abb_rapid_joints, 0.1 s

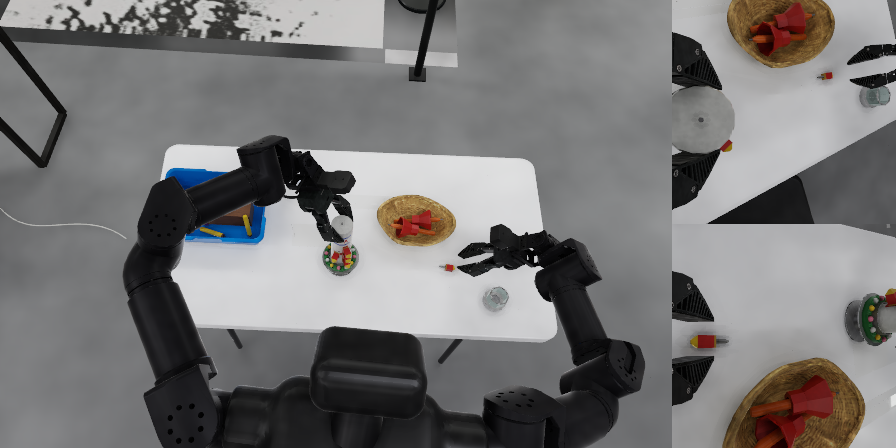R joints -33 -54 40 -70 -13 0 73, 488 -298 77, 6 59 -81, 99 -10 0, 33. L joints -103 34 -115 -81 48 13 -62, 483 49 229, -15 -47 -87, -95 31 0, 56. Camera -26 35 1298, 44 3 -90, 9 -100 1
T_ROB_R: MoveAbsJ [-33.3,-53.9,40.2,-69.6,-12.5,0.4,72.8], vmax, fine, tool0;
T_ROB_R: g_MoveTo 33.1;
T_ROB_L: MoveAbsJ [-103.3,34.1,-115.2,-80.6,48.1,12.6,-61.5], vmax, fine, tool0;
T_ROB_L: g_MoveTo 56.0;

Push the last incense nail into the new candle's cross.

T_ROB_R: MoveAbsJ [-34.7,-52.5,40.6,-64.2,-11.2,-3.6,74.2], vmax, fine, tool0;
T_ROB_R: g_MoveTo 34.3;
T_ROB_L: MoveAbsJ [-102.4,32.7,-115.2,-77.5,46.8,9.2,-63.9], vmax, fine, tool0;
T_ROB_L: g_MoveTo 42.7;
